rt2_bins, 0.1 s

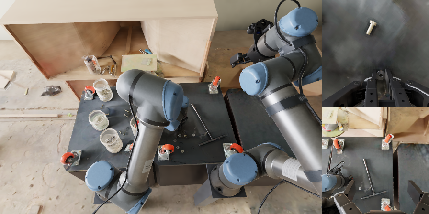R 373 -332 556, 46 2 -89, 2 -100 -1, 88. L 369 -93 13, 0 0 -100, 64 -77 0, 18. Camera -184 28 1089, 56 0 -83, -4 -100 -2

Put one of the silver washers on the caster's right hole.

0 128 128 128 128 128 128 0 128 128 131 128 128 128 255
